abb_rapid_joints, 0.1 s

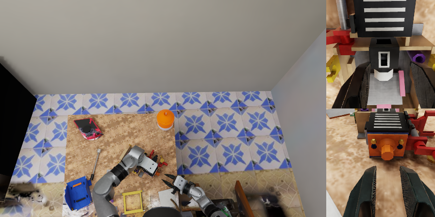R joints -16 -31 45 25 26 -26 26, 247 -19 31, 48 84 -25, 87 -50 0, 22. L joints -72 38 -71 22 13 12 -78, 308 98 61, -3 -1 -100, -86 52 2, 38. Camera 73 13 1146, 44 -3 -90, -3 -100 2
T_ROB_R: MoveAbsJ [-16.4,-30.6,44.6,25.2,26.0,-26.4,26.0], vmax, fine, tool0;
T_ROB_R: g_MoveTo 21.9;
T_ROB_L: MoveAbsJ [-72.2,38.4,-70.7,21.8,12.8,11.7,-78.2], vmax, fine, tool0;
T_ROB_L: g_MoveTo 38.2;

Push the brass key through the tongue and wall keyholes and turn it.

T_ROB_R: g_MoveTo 21.1;
T_ROB_L: MoveAbsJ [-73.0,38.4,-70.6,22.6,13.1,11.3,-78.1], vmax, fine, tool0;
T_ROB_L: g_MoveTo 38.4;
